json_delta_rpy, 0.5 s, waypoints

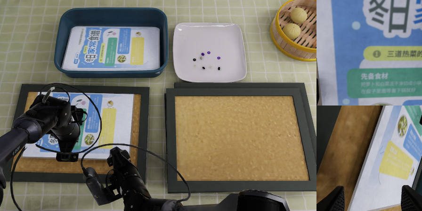R 210 105 52, 66 36 -66, 57 33 75, 50. L 267 233 39, 2 1 -100, 100 1 2, 95. Camera 3 -7 866, 41 1 -91, 2 -100 0

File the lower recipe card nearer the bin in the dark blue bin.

{"right": {"position": {"x": 28.2, "y": 13.9, "z": -3.0}, "rotation": {"roll": -0.1, "pitch": 0.4, "yaw": 0.4}}, "left": {"position": {"x": 11.3, "y": -1.4, "z": 16.2}, "rotation": {"roll": -0.5, "pitch": -1.9, "yaw": -0.7}, "grip": 0.98}}
